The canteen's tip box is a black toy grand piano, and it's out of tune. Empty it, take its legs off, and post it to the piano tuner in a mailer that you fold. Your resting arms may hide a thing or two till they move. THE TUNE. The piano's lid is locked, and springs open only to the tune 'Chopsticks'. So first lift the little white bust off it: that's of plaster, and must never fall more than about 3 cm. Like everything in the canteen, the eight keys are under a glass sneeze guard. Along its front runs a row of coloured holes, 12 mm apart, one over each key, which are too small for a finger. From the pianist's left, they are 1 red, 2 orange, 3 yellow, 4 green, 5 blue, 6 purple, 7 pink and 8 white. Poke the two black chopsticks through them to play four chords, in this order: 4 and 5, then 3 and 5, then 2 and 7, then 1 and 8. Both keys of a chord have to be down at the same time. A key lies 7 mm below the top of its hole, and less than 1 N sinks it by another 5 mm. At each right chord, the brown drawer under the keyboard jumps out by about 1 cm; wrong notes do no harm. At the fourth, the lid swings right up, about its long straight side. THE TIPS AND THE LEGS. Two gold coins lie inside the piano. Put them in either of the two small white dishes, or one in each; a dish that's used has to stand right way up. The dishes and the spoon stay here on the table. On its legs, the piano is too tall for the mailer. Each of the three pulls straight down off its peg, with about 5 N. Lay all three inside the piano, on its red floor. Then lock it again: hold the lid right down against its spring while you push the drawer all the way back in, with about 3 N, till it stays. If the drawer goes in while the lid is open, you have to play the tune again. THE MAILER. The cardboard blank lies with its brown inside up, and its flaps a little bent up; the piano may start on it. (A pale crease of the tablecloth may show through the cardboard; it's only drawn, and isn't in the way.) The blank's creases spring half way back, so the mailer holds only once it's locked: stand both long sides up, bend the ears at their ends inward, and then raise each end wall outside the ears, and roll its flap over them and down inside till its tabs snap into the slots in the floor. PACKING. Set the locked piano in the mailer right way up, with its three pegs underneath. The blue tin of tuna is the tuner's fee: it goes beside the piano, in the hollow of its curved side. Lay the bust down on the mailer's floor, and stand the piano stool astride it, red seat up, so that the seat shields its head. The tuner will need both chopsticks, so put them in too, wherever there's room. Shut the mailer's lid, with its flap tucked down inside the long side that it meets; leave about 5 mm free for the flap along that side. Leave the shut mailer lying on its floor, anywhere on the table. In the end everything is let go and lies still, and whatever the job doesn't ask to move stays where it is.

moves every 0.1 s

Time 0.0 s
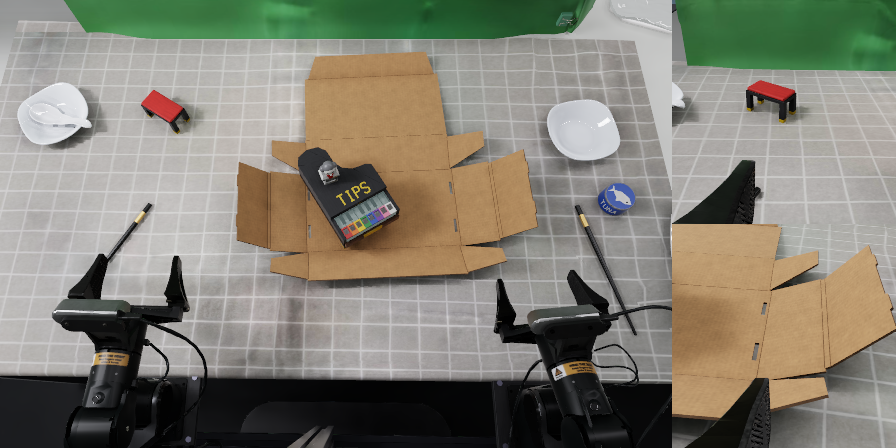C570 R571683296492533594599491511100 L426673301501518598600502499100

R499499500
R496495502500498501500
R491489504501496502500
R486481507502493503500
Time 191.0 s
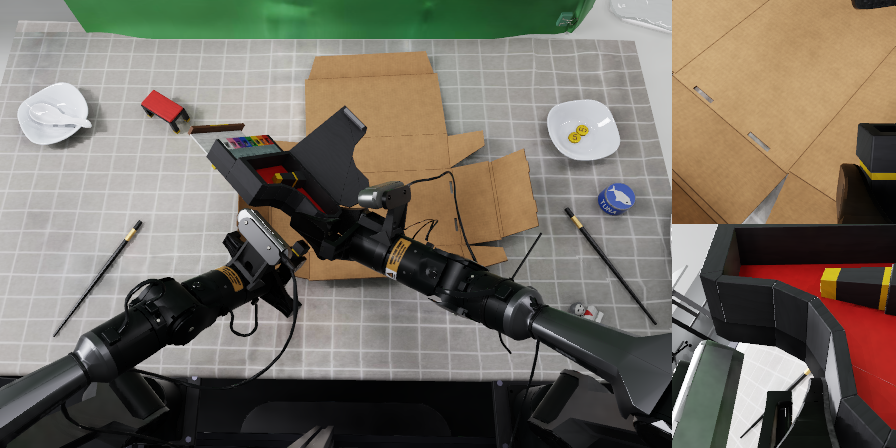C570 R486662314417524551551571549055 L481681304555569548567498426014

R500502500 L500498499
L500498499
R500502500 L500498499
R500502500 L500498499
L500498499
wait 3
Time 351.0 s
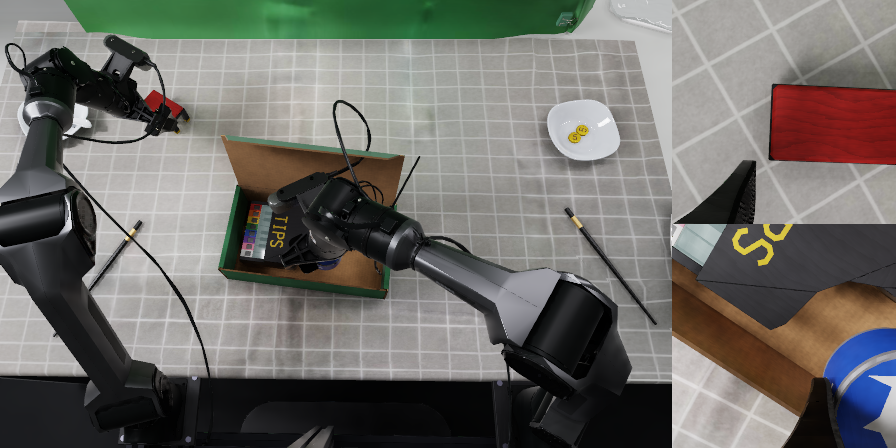C570 R493688308490599511588504548052 L412697378521593532584499446100

L500486508505500499500
L500486508505500499500
L500486508505500499500
L500486508504500499500
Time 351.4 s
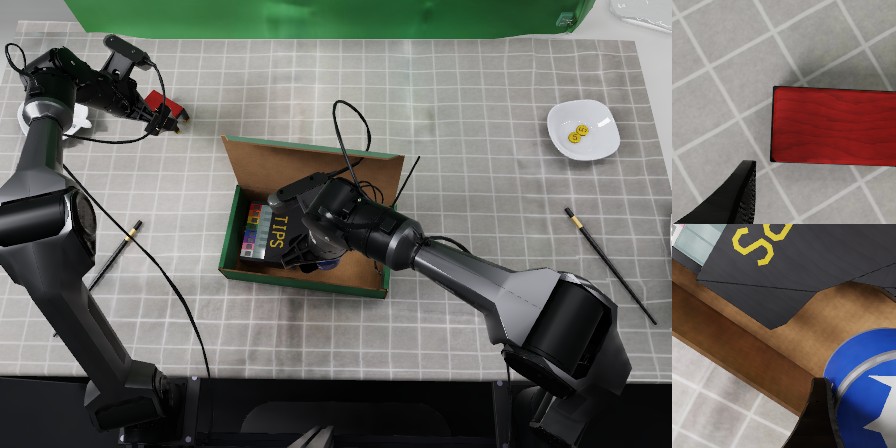C570 R493688308490599511588504548052 L412697379521592532584499446100

L500486507504500499500
L500486507504500499500
L500487507504501499500
L500487507504501499500
L501487507504501499500
L501486507504500499500
L501486507504500499500
R501510501499500498490 L504494516506501498500
R501520503498501496490 L507502525507501498500
R501528503498501496490 L509508527507501498500
R500531502498500497490 L509509525507501498500
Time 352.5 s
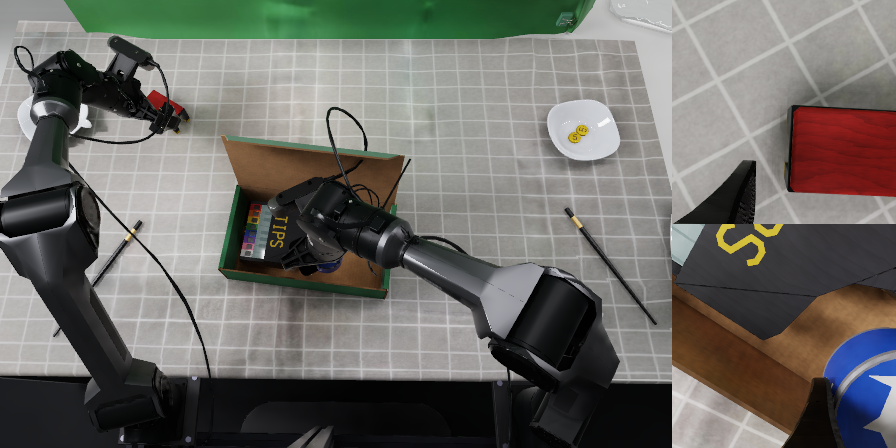C570 R493694309494599509588501548052 L412702383522592533585499447100

R500521501 L509501519506501499500
R500519501 L508495516506501499500
R500517501 L507491514506501499500
R500518501499500499490 L507491514506501499500
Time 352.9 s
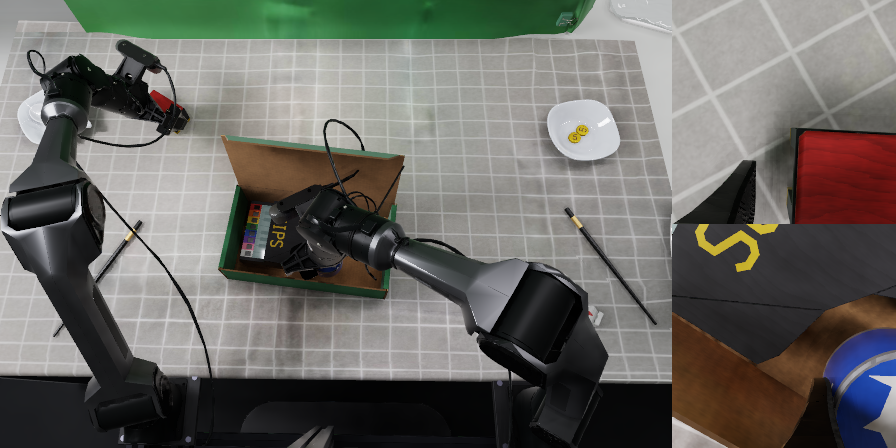C570 R493701309495600508588501548052 L413706385522591534585500447100

R500515501 L507490513505501499500
R498512502 L506489511505501499500
R497509503 L506487510505501499500
R496508503 L505486510505501499500
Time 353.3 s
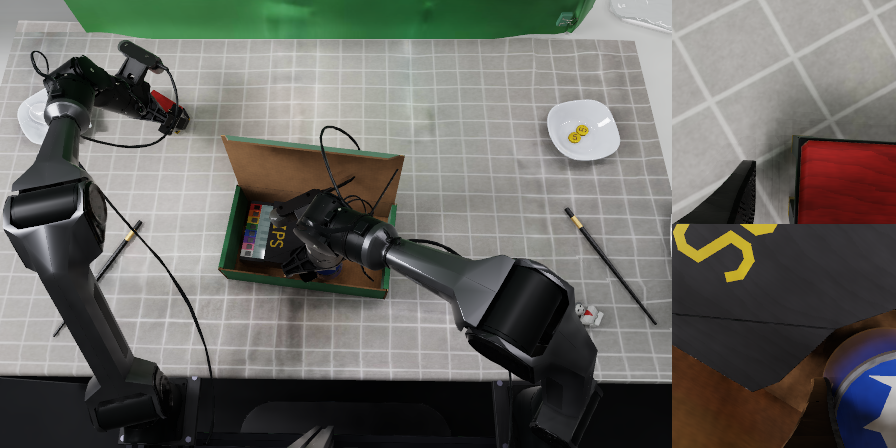C570 R493705309497600507588500548052 L413707385522591535585500447100

R495505503 L505486509504501499500
R494504504 L505486509504501499465
R494505504 L505486509504501499465
R495504504 L506486509504502499479
